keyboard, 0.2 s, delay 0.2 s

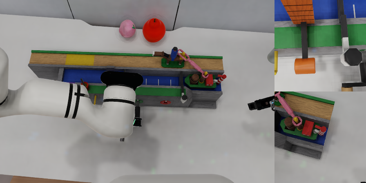R 329 600 209, -6 98 20, 96 0 27, 39. L -33 721 186, 0 99 16, 100 1 -4, 17. Camera 771, 0 93 38, 100 0 0

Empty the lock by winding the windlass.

L> w5 x16
